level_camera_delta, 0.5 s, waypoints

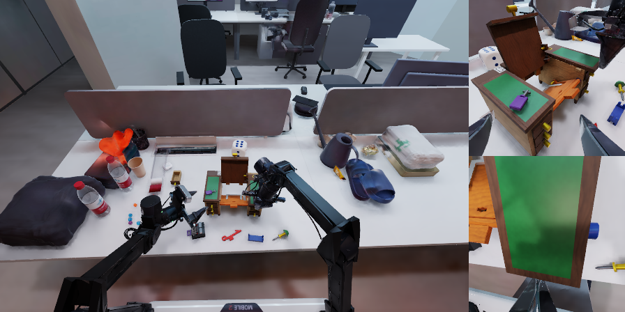R 98 722 413, -26 97 1, 97 26 -3, 0. L -128 682 415, 77 21 61, 62 2 -79, 83. Camera 865, 1 72 69, 100 -1 0

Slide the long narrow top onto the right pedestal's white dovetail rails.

R501501515500500500500 L500500500500500500501
